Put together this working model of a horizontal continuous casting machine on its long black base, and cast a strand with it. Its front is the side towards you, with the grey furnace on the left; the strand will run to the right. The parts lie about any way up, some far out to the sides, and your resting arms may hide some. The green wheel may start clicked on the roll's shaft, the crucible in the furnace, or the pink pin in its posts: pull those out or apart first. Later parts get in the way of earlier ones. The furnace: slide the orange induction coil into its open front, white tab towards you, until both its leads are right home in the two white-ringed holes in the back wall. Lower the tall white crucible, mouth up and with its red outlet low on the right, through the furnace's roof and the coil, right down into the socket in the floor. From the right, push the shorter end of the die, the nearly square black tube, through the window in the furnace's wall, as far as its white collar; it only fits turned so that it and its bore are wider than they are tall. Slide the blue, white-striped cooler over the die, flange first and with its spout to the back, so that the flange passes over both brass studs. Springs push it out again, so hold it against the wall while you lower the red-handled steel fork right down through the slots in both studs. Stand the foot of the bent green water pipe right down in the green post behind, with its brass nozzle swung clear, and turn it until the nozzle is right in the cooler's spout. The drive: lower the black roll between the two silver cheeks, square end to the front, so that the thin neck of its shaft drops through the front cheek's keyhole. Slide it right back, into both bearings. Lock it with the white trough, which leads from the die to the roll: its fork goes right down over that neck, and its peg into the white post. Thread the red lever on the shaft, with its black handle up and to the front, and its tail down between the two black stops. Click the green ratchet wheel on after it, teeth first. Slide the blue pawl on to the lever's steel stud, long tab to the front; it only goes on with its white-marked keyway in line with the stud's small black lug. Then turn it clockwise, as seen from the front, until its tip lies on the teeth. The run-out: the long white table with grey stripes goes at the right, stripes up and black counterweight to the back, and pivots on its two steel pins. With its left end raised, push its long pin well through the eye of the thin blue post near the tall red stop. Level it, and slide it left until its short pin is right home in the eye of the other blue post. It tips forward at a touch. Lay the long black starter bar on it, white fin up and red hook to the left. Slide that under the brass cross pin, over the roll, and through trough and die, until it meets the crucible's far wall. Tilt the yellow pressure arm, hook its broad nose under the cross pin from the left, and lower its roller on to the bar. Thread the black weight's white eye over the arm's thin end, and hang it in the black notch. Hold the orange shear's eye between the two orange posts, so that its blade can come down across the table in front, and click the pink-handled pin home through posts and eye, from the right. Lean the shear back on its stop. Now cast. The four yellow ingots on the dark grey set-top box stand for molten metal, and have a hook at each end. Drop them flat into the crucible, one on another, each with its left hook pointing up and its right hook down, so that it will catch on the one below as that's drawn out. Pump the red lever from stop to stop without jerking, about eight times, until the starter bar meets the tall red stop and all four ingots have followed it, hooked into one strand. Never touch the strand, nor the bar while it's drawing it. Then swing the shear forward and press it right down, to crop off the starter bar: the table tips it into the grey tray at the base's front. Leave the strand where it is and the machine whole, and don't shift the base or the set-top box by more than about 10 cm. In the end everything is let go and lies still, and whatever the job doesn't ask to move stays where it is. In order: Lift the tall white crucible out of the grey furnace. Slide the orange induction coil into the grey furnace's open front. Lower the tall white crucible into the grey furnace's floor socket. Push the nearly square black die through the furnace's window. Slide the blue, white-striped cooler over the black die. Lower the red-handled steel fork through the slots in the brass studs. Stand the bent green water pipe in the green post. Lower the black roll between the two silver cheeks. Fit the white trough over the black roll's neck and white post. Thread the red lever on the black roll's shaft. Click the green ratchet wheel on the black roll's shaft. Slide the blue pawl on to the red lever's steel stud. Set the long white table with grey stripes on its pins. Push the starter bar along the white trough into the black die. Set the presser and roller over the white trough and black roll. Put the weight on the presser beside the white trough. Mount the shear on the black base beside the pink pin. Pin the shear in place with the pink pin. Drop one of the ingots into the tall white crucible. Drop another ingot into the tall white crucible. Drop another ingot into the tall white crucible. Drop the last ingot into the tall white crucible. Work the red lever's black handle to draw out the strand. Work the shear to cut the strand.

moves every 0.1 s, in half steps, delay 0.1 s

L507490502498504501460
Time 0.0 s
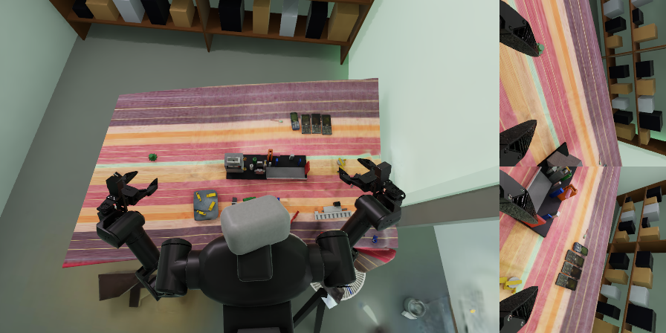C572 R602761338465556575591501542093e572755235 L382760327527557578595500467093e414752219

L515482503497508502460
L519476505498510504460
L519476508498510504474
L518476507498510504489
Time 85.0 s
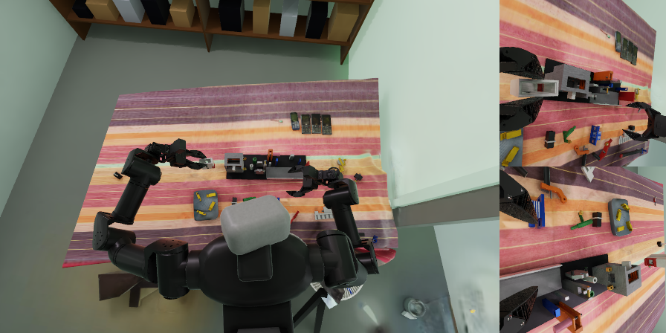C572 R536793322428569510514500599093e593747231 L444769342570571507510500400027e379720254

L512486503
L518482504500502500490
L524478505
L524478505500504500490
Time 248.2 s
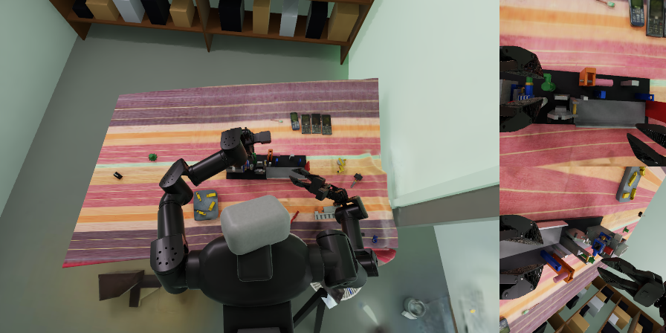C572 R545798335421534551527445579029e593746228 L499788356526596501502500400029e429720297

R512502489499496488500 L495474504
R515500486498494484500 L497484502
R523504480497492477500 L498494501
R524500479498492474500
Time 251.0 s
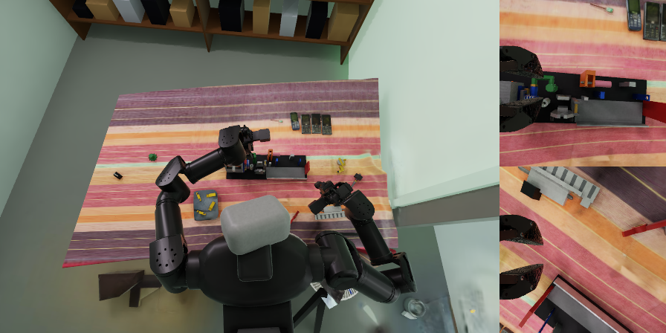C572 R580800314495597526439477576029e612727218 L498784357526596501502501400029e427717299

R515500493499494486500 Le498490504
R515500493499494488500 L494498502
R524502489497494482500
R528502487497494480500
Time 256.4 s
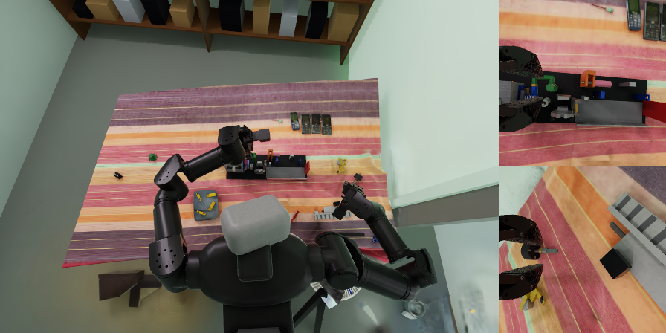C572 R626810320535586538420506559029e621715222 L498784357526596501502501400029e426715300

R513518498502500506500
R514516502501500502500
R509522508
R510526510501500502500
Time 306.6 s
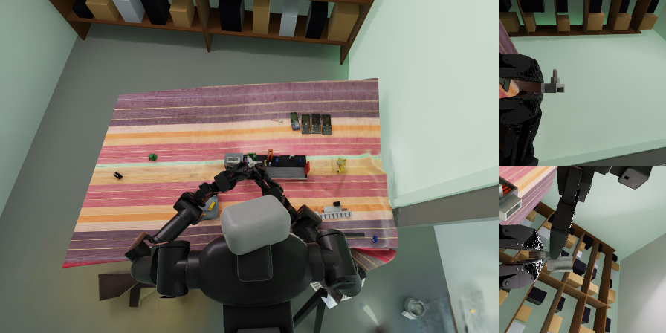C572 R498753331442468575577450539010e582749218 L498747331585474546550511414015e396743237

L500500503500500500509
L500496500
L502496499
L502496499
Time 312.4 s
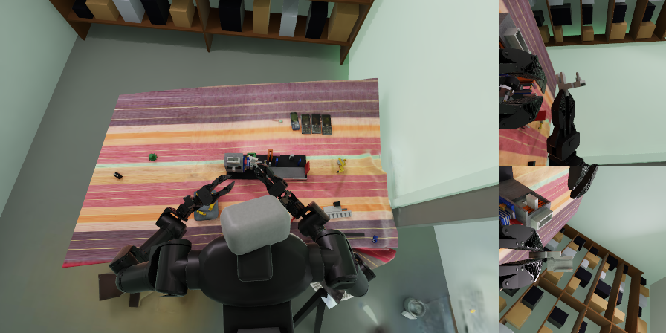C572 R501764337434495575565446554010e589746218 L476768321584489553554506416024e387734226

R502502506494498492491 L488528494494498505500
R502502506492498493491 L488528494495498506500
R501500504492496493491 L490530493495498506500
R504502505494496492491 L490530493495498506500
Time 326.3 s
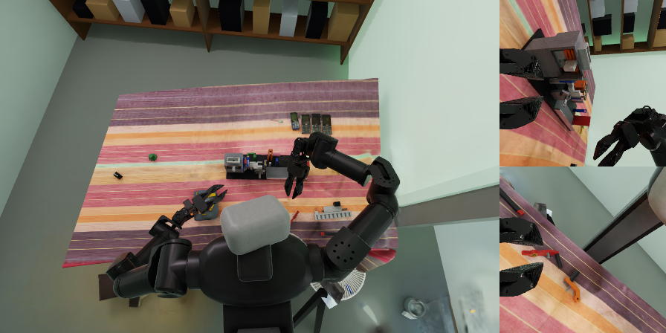C572 R541781300481564426432546557024e605703291 L464796317580515559559500420024e386733221

R523502490493498508500
R522504493494500509500
R526508488495502514500
R530510490497504515500
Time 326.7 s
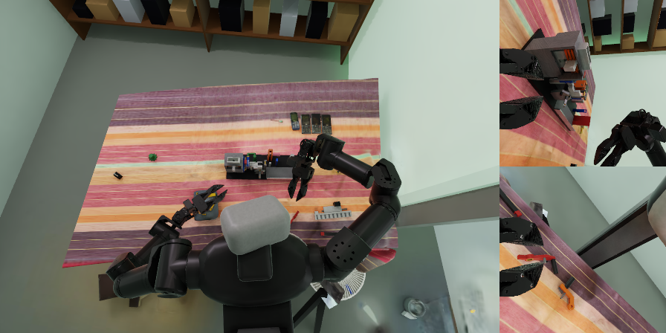C572 R545781297476559423427542554024e607703289 L464796317580515559559500420024e386733221

R528508491495502516500e510500490
R526512495498502517500e504500495
R528520501502504513500
R527520502504504512500
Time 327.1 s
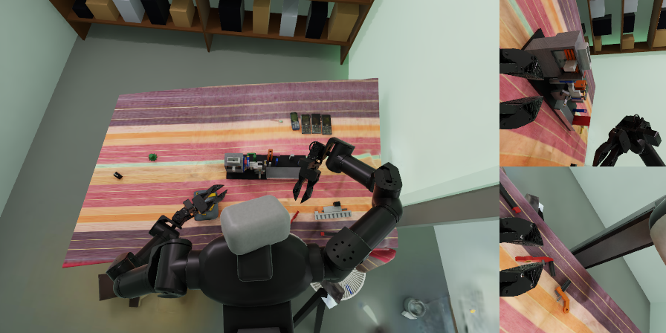C572 R550783296468554422423532554024e609704287 L464796317580515559559500420024e386733221

R526522498502504513500
R518516501501504512500
R517520499503502508500
R514524502505502506500
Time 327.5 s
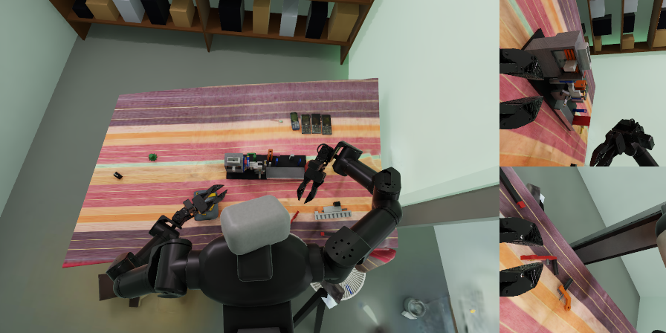C572 R555786296461553424421524557024e609707285 L464796317580515559559500420024e386733221

R512528503505502506500e490508507
R512530503506502508500e487510510
R517530502505502506500
R516528501505502506500
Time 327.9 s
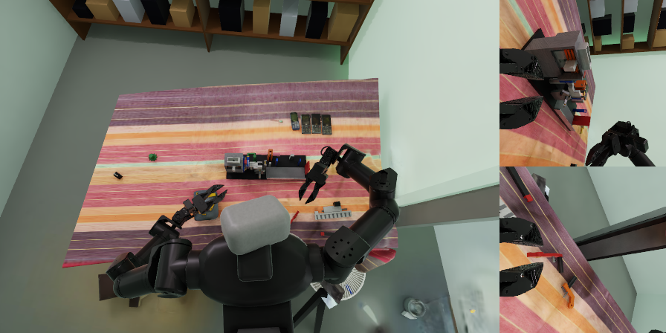C572 R557792297457554427421516559024e608709285 L464796317580515559559500420024e386733221

R514528499505502506500
R507518502
R504516502502502503500
R504516502505500504500
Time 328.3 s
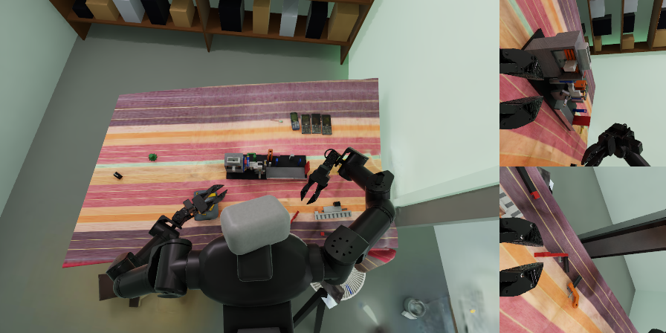C572 R559796297454554429421511560024e606713285 L464796317580515559559500420024e386733221

R508520501504502502500e486508508
R507518502502502503500e483508511
R511518502503500500500
R508516501503500500500
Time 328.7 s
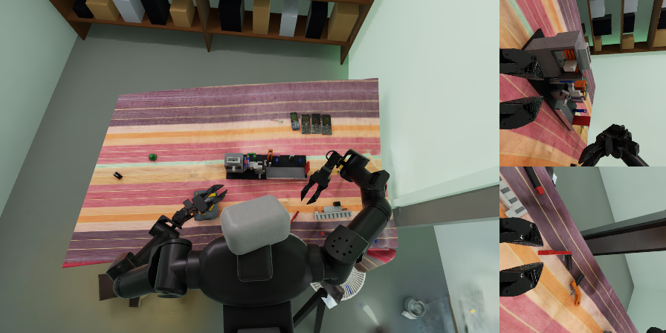C572 R560799297452555432421507561024e604715286 L464796317580515559559500420024e386733221

R506516498501500502500
R504512499502500503500
R504512502
R504510502
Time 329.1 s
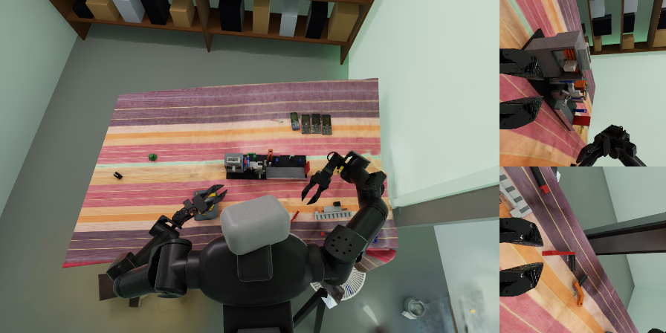C572 R561802297451555433421504561024e602718286 L464796317580515559559500420024e386733221

R503510500503500500500
R504510499
R504510502501500502500
R503510500502500503500e483510508
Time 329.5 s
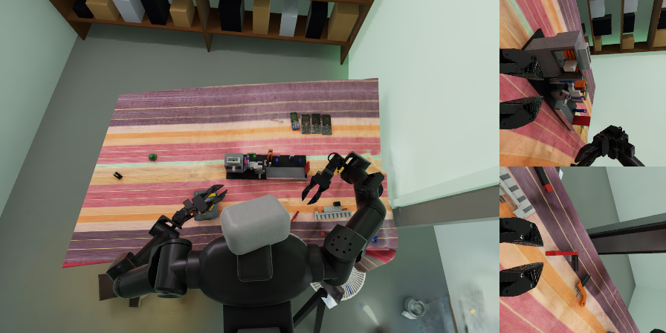C572 R562803298450556434421503561024e600720286 L464796317580515559559500420024e386733221

R503512500e485508507
R510512500
R506510501503500500500
R504510499
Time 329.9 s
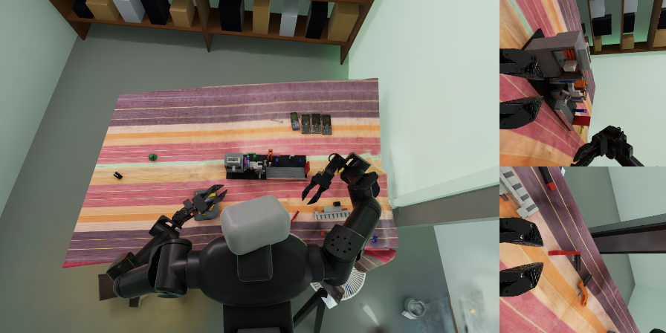C572 R562805298449556434421500561024e597722287 L464796317580515559559500420024e386733221

R503508500
hold
hold
hold
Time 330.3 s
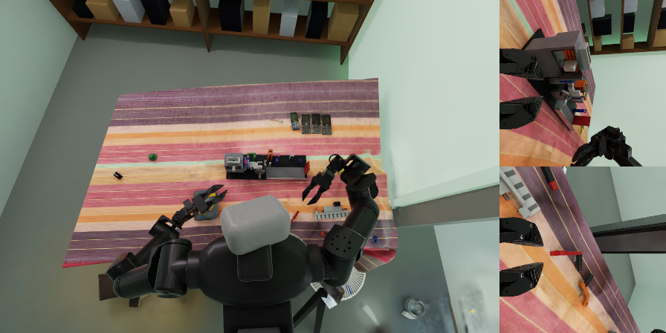C572 R562806298449556435421500562024e596724286 L464796317580515559559500420024e386733221

hold
R494506492
R488514484
R487516480
R488516481
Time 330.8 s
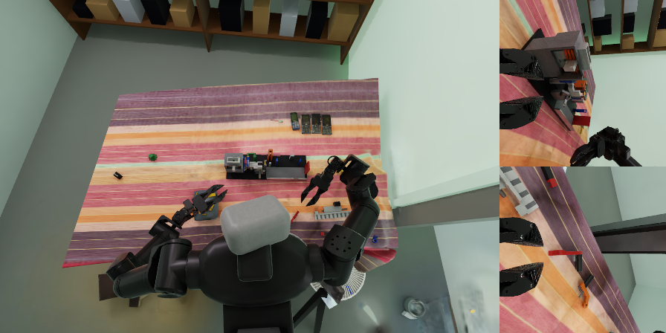C572 R561808296449556435421499562024e596724286 L464796317580515559559500420024e386733221

R487516480498500501500e495510496
R489514483e492512496
R488516481
R487518480
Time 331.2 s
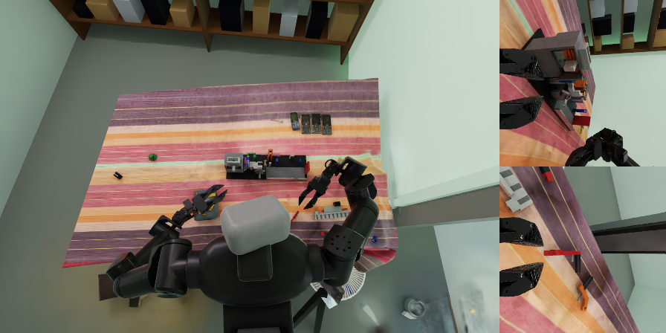C572 R558811293448556435421499562024e596725285 L464796317580515559559500420024e386733221

R485518477
R486516478
R492510486
R492510486
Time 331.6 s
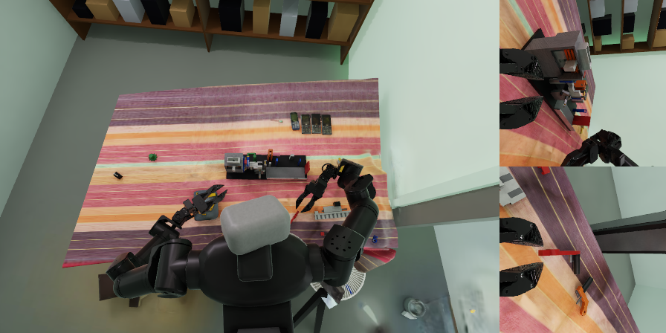C572 R555815289448556435421499562024e596725285 L464796317580515559559500419024e386733221

R488514481
R491512482
R495510486e500510490
R498506494499498498476e500510490
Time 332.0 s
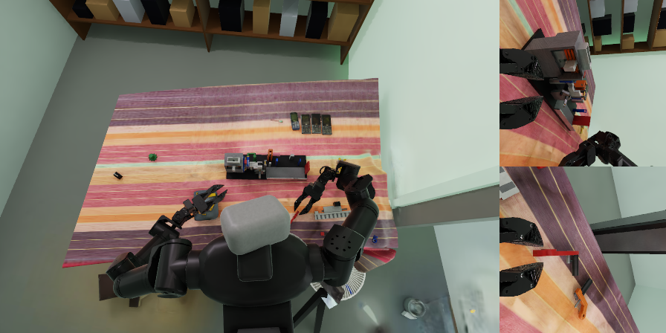C572 R553817286449556435421499561024e596725285 L464796317580515559559500419024e386733221

R498500497498500501476
R498498501498502501484
R500500500500500500491
R498502501500500500491
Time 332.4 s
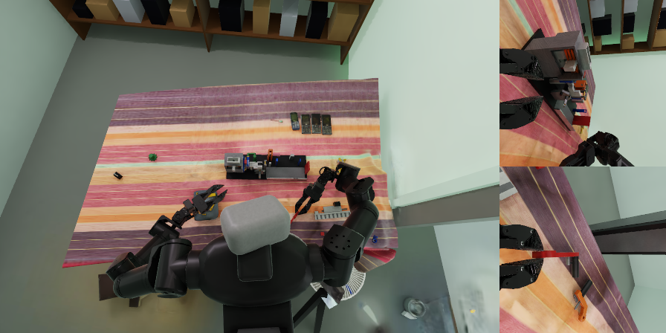C572 R553817286449555434421500561010e597726283 L464796317580515559559500419024e386733221

R498500501500500500491
R500488500
R500476500
R501476504
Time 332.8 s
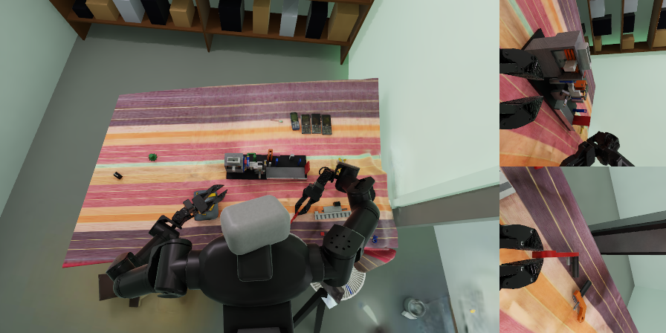C572 R553816285449555434421500561010e598725283 L464796317580515559559500419024e386733221

R500476503
R501474502
R502468503
R500468503
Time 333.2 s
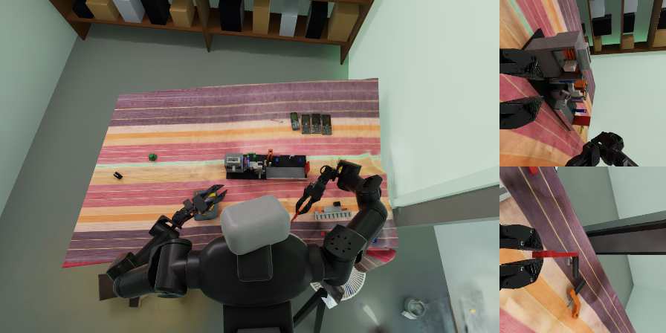C572 R553811285449555434421500561010e603720283 L464796317580515559559500419024e386733221

R500480503
R500480503
R500476500
R501470502
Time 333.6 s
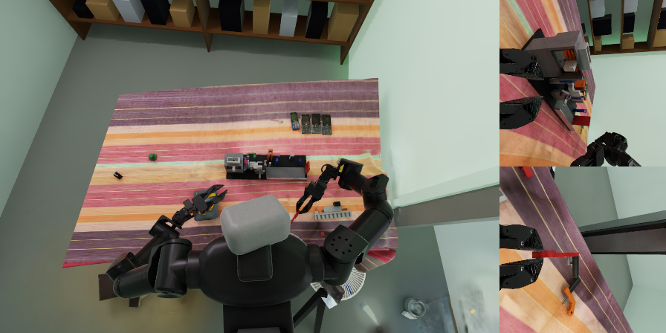C572 R553806286449555434421500561010e606715283 L464796317580515559559500419024e386733221

R501470502
R501470502
R501476502
R501488502
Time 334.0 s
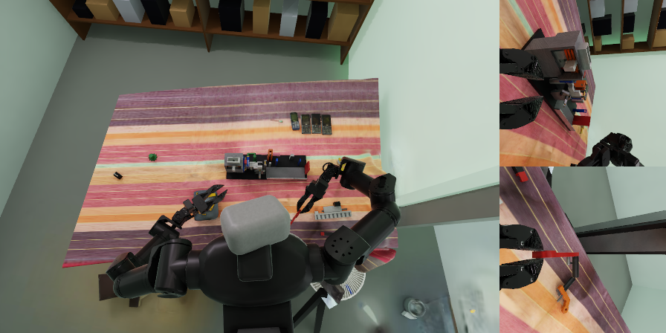C572 R553801286449555434421500561010e610711282 L464796317580515559559500419024e386733221

hold
hold
hold
R498494504504502502491 L494494495496498495500
R497490510509506506491 L486486488493498490500
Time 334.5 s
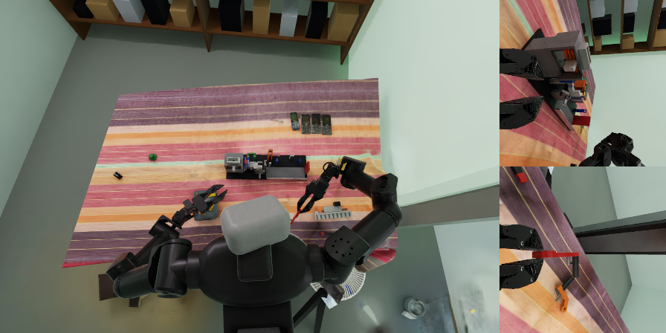C572 R553800286449555434421499561010e611710281 L464795317579515559560500420024e386732221

R495486514512508506491 L483482485492498489500
R494486515512506506491 L482480486493498490500
R492484516513506508491 L482480483493498490500
R494488512509504506491 L488484487494498492500
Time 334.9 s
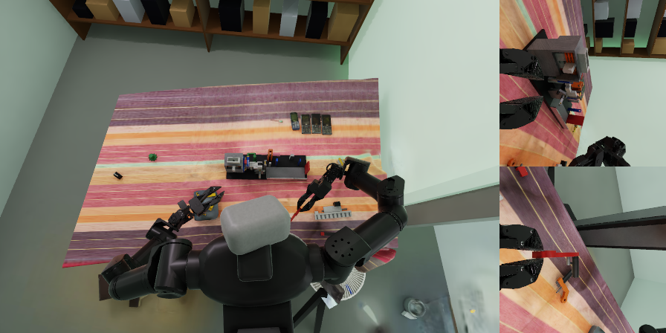C572 R552798288444558441424492564010e614707278 L460792314579513559561491421024e383729220

R496488511509504506491 L488484487494498492496
R492488513510506507491 L485480487493498490500
R494486515510506507491 L483480485493498490500
R492486513510506507491 L483480485493498490500
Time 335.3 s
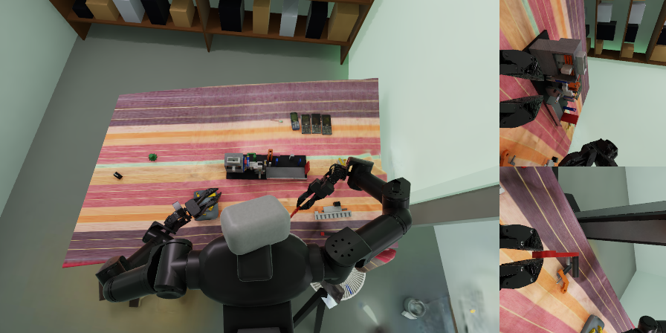C572 R551795290439559447427484566010e616705276 L457789311579511560561483423022e381725219

R492486513510506507491 L483480485493498490500
R496488511509506506491 L485484487494500492500
R494488512510506507491 L488482487493498490500
R494486512510506507491 L486478488493498490500
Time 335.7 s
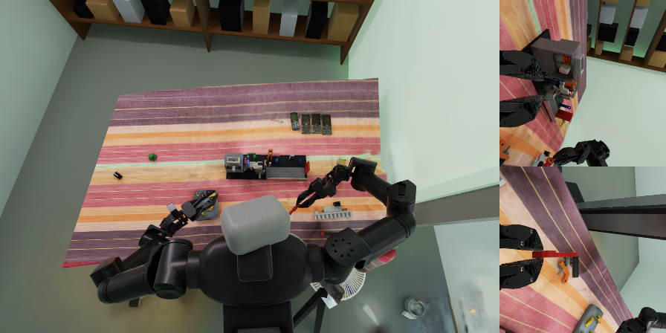C572 R550793293434560454431476568010e619703273 L454785309579509561561475425021e378721218

R493486510512506506491 L486476485493498490500
R493486510512506506491 L485478487492498489500
R492486513510506507491 L486478485492498489500
R494490509508506507491 L490484490494498492500
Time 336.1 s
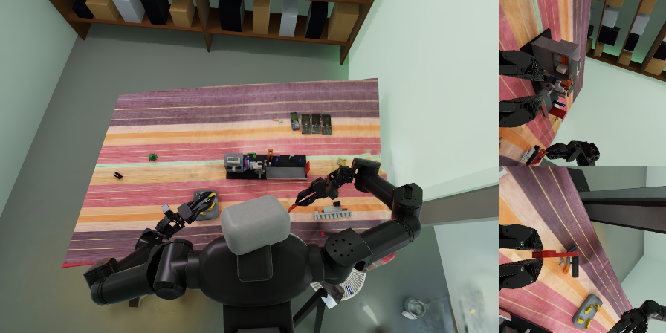C572 R548791295430561462435468569010e621701270 L451781306578506562560466428021e375716218

R493490508509506506491 L495480494494498492500
R493490508510506507491 L495474496493498490500
R491486512510506507491 L496468495493498490500
R493488510510506507491 L496470495492498489500
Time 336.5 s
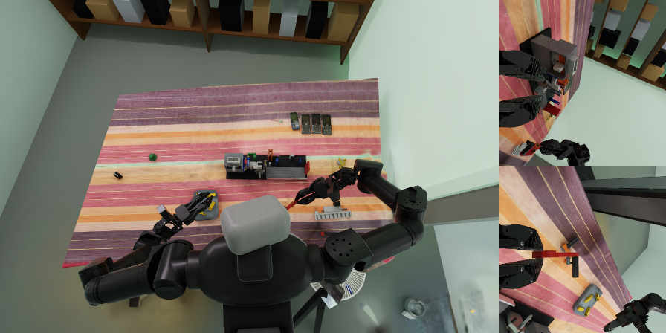C572 R547788297426560469439460569010e622700268 L449777305577504563559458431021e373711219

R491486512512506506491 L496470495492498489500
R495490506508504504491 L498478497494500492500
R493490508506504505491 L500478497495500494500
R492490509509506506491 L500474500494498492500e492478506
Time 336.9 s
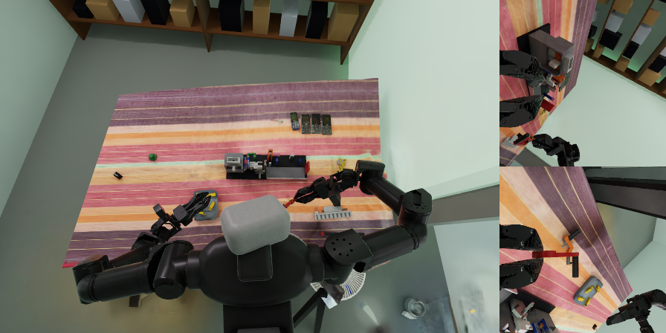C572 R546786299423559476444453568010e624698265 L448771304577503564557451434021e370706221

R490488507510506507491 L500470500492498489500e492474509
R492488509510506507491 L500468500492498489500
R490488510510506507491 L502468499493498490500
R492490509509506506491 L502474499494498492500
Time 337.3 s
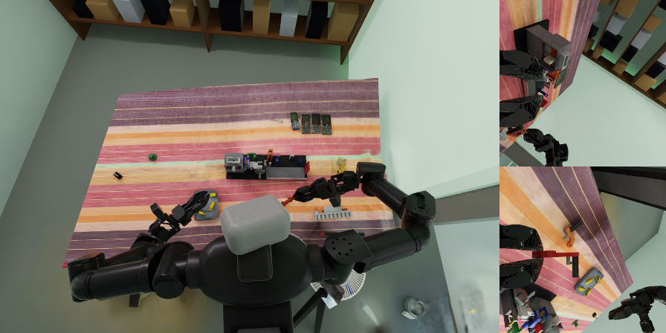C572 R544784301419557484449446567010e625697263 L448766304576501565554443438021e368700224

R490490507509506506491 L507476502493500490500
R489490508510506507491 L509474506492498489500
R487488510512506509491 L512470509492498489500
R487488510510506507491 L512472509492498489500
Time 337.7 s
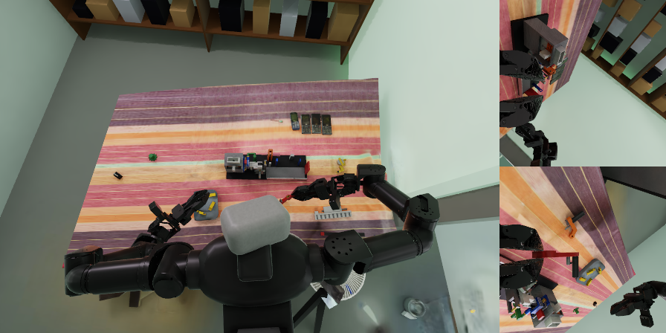C572 R542782303416554492454439564010e626696261 L449761305575499567551436442021e367696229

R489488508512506506491 L512472506492498489500
R494492505508504504491 L507484502494500492500
R494492505506504505491 L511486504494500492500
R489490508509506506491 L514484512493498490500
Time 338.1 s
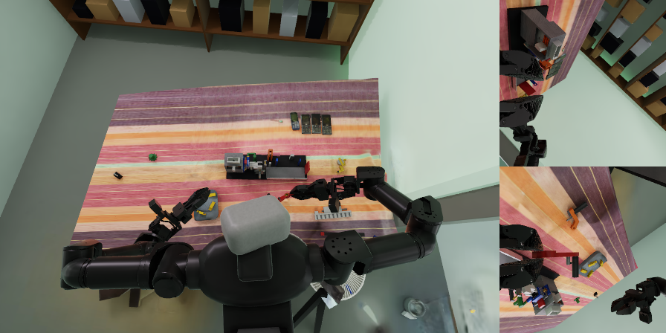C572 R540780305414551498459433562010e627695259 L450756307574498568547430446021e366692233

R486488508510506507491 L518478514492498489500
R486488508510506507491 L518476517493498490500
R489490508510506507491 L518476517493498490500
R491490504509504506491 L512480513496498491500
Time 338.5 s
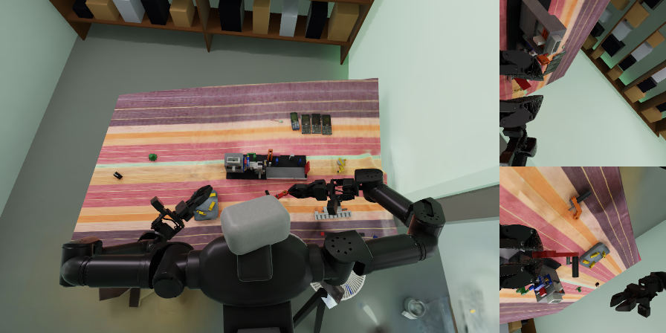C572 R538778307412547506465426558010e628694257 L453753309572497569543424452021e366691235

R489490506508506504491 L514482512496498491500
R486488508509506506491 L517480515493498490500
R485488507510506507491 L519476518492498489500
R486488508510506507491 L519476518494498489500
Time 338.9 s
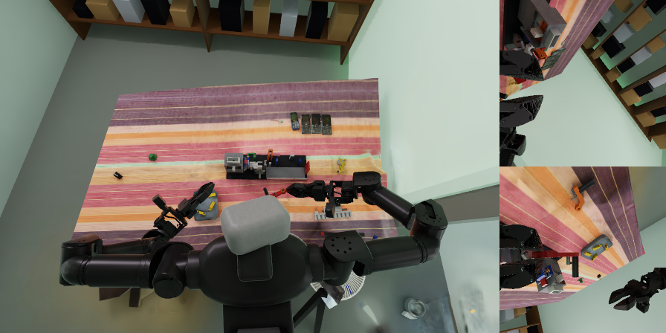C572 R536776309410543513470421554010e628693255 L456749312571496571539419456021e366690236

R488488507510506507491 L518478517494498489500
R489490506508504507491 L514480515494498489500
R490492503506504505491 L516482518495498494500
R489492506508504504491 L519486521496498495500
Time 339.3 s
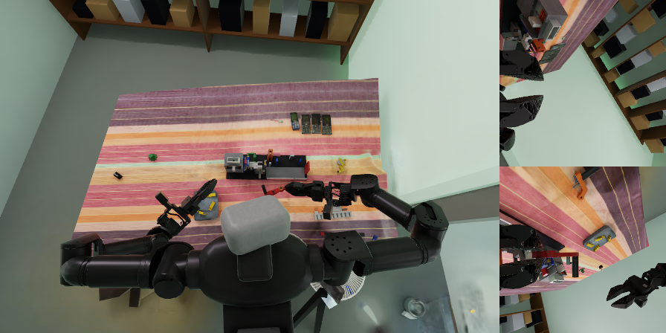C572 R533774311409538519476417549010e628693254 L460746315570495572534414461021e366691235

R488490504506504505491 L520484523498498494500
R488490507508504507491 L518482524498498494500
R486490505509504506491 L518480524498498494500
R487490502508504504491 L518482524498498494500
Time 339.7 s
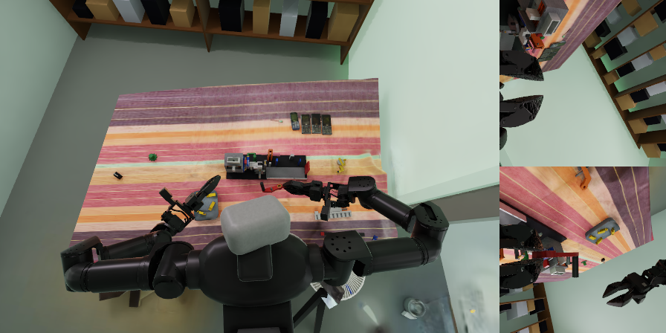C572 R531772313409533524480413545010e629693254 L464744319569495572531412464021e367695231

R487490502506504505491 L518484524498498494500
R485488507509506508491 L511486514
R480486510512508509491 L503490508
R476484508512508509491 L501496502
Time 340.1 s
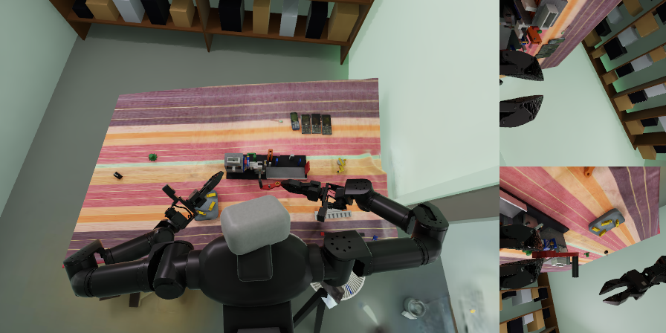C572 R529770315409527530486409539010e629693253 L466742322568494573529411466021e368700227

R476482508512506509491
R481488505510504507491
R481488505510504507491
R478488507510506507491
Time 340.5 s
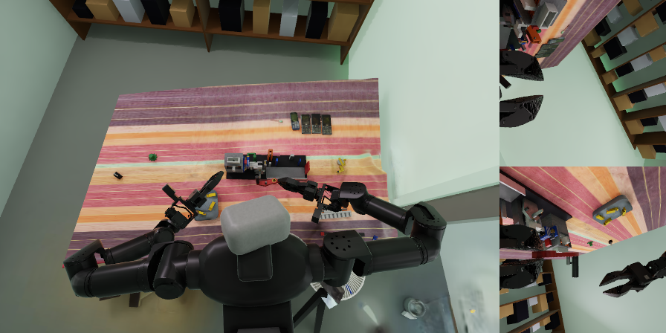C572 R525766318409520537492405532010e628694254 L466742322568494573529411466021e368700227

R475484507512508509491
R474484505513506510491
R478490501509504508491
R480490503509504506491
